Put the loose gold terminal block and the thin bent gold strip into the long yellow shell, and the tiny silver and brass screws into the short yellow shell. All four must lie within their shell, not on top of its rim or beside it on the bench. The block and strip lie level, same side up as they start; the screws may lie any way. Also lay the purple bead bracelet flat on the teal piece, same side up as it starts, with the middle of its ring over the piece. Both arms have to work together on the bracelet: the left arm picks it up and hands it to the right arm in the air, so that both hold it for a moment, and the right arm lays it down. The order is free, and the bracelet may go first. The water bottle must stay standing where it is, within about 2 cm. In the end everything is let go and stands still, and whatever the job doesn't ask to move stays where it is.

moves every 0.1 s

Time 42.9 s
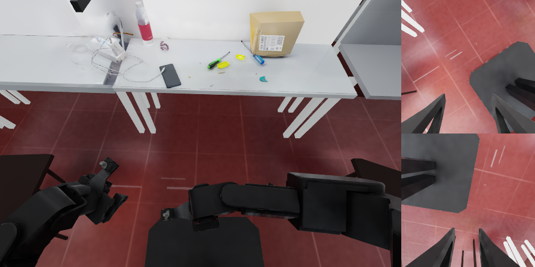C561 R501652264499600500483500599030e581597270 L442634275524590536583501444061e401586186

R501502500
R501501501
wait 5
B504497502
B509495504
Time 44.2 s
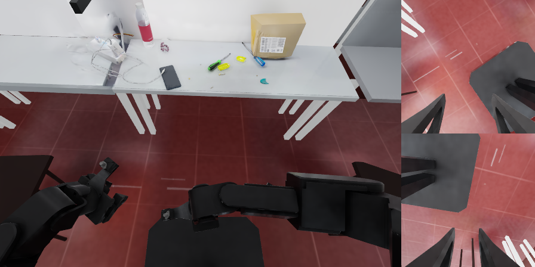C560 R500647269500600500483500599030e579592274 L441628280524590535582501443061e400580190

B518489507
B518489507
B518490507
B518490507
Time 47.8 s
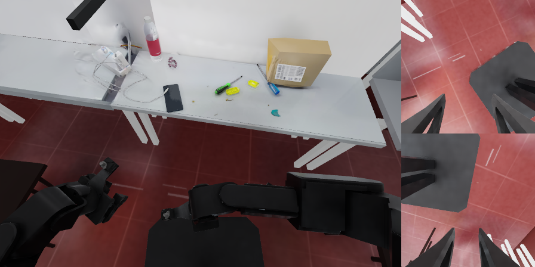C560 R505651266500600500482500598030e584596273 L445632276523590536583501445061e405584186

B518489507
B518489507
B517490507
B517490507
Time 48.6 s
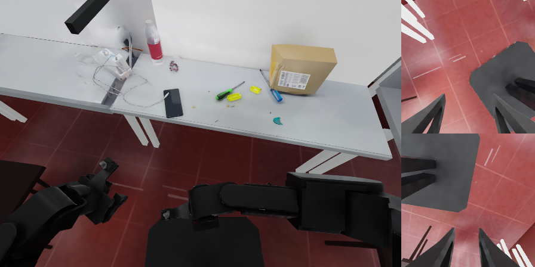C560 R503647269500600500482500598030e581592275 L443628279523590536583501444061e402580189

B518489507
B518489507
B518489507
B518489507
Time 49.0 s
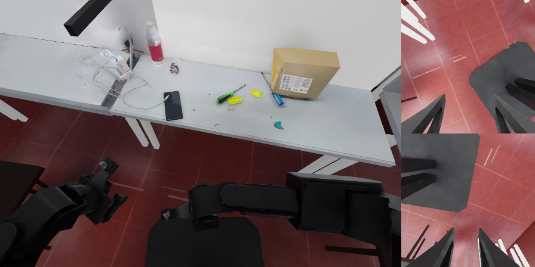C560 R503648266500600500482500598030e582593273 L443630277523590536583501444061e403581187

B518490507
B517490507
B517490507
B517490507
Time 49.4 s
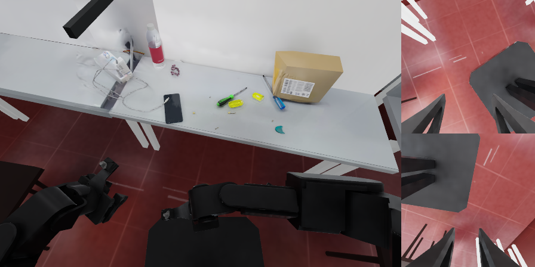C560 R501649266500600500483500599030e580593271 L441630278524590535582501443061e399582188

B517490507
B518490507
B518489507
B518489507
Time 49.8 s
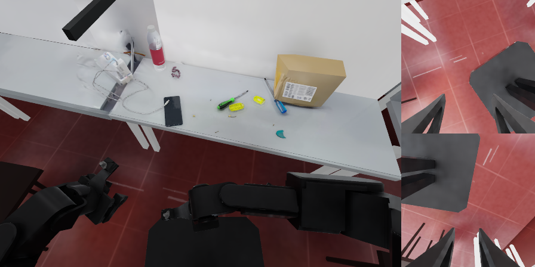C560 R502646266500600500484500599030e581591271 L443628277524590535582501443061e401579188

B518489507
B518489507
B518490507
B517490507
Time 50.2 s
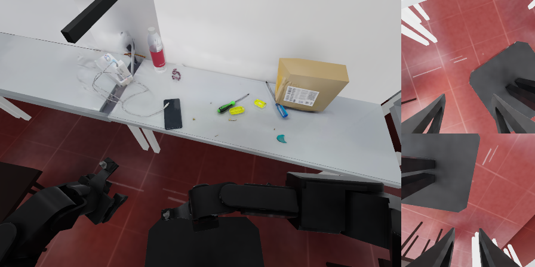C559 R503647268500600500483500599030e582592274 L443628280524590535582501443061e402580190

B517490507
B517490507
B517490507
B518490507
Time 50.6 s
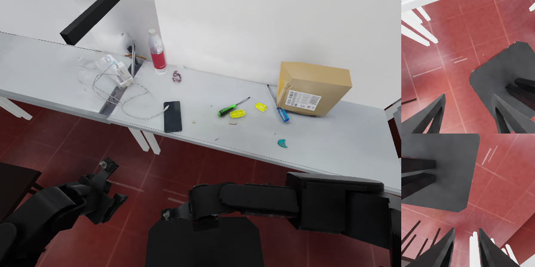C560 R502649271500600500484500599030e581594275 L443630283524590535582501442061e401582194

B518489507
B518489507
B518489507
B518489507
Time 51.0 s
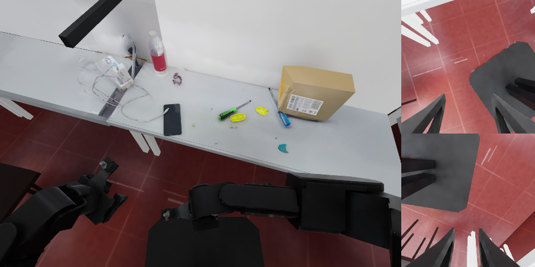C560 R505645263500600500483500599030e584590268 L446626274524590535582501443061e404578185

B517490507
B517490507
B517490507
B517490507
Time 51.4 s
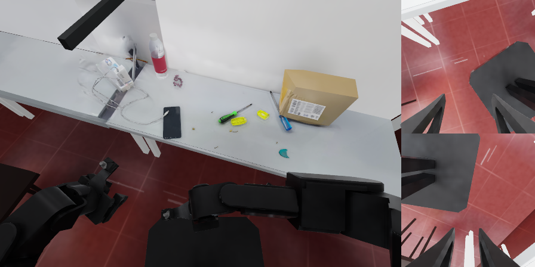C560 R502647266500600500484500599030e581592270 L442629278524590535582501442061e399580190

B518490507
B518489507
B518489507
B518489507
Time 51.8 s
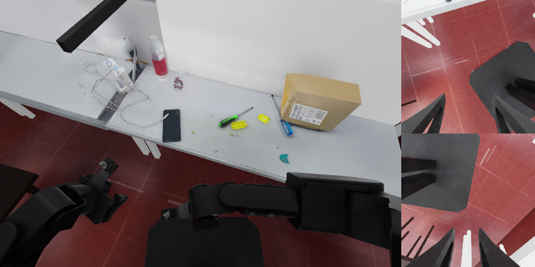C561 R501654268500600500483500599030e580599273 L441635279524590535582501443061e400587190

B517489507
B517490507
B517490507
B517490507
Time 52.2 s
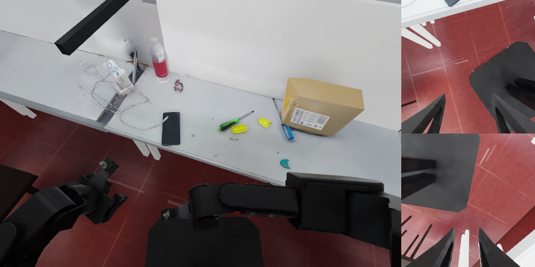C560 R507646267500600500482500598030e586591273 L447627278523590536583501444061e407579188

B518490507
B518489507
B518489507
B518489507
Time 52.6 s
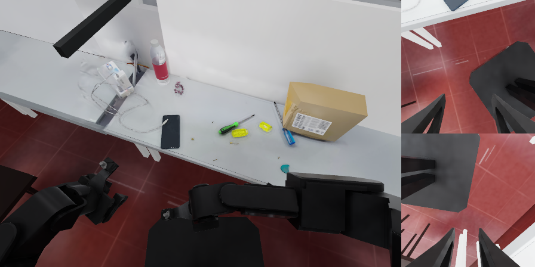C561 R505653265500600500483500599030e584598270 L445635276524590535582501443061e404586187

B517490507
B517490507
B517490507
B517490507
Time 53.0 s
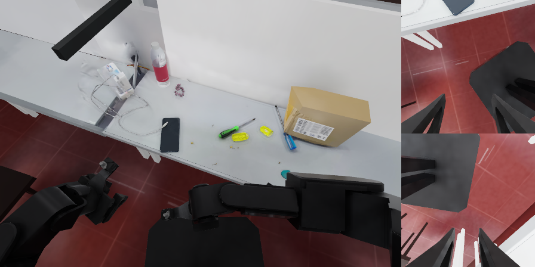C560 R502650265500600500483500599030e581594271 L442631277524590535582501443061e401583187

B518489507
B518489507
B518489507
B518489507
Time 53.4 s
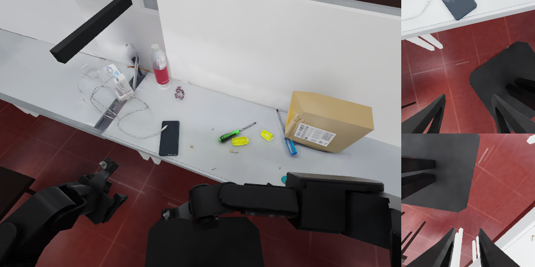C560 R499651264500600500483500598030e578595270 L439632275524590536583501444061e398584185

B517490507
B517490507
B517490507
B517490507
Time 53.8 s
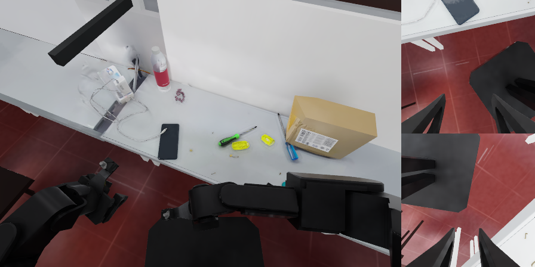C561 R504649265500600500483500599030e583594271 L445630277524590535582501443061e403582188

B517489507
B518489507
B518489507
B518489507
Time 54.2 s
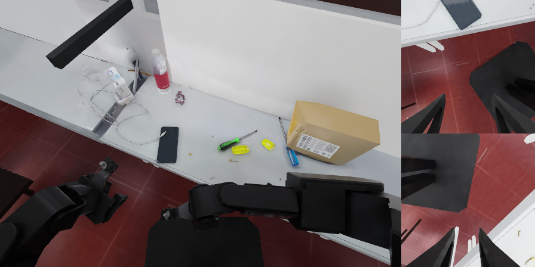C561 R503649263500600500482500598030e582594269 L443630274523590536583501444061e402582184

B518490507
B517490507
B517490507
B517490507
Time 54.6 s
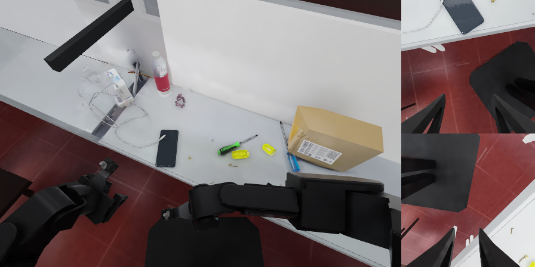C560 R504649267500600500483500599030e583594272 L445630278524590535582501443061e403582189

B517490507
B517489507
B517489507
B517489507
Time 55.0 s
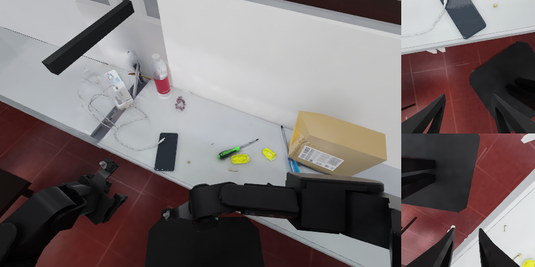C561 R503649263500600500482500598030e582594270 L443630274523590536583501444061e403582184

B518489507
B518490507
B518490507
B518490507
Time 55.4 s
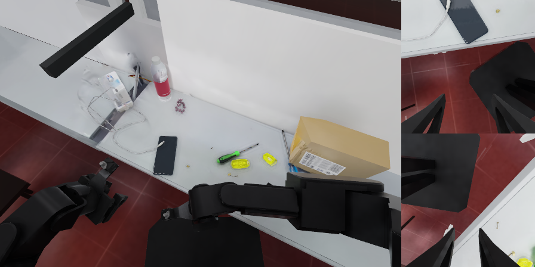C560 R504648265500600500482500598030e583593271 L445629276523590536583501444061e404581187

B517490507
B517489507
B517489507
B517489507
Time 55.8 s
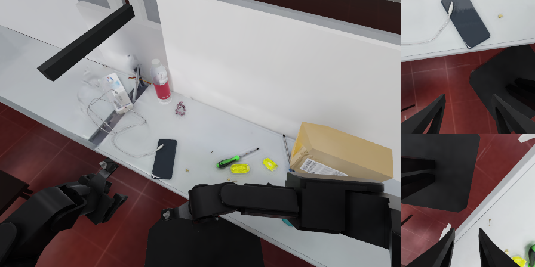C561 R507647267500600500483500598030e586592273 L447628278524590536583501444061e406580188

B517489507
B517490507
B517490507
B518490507
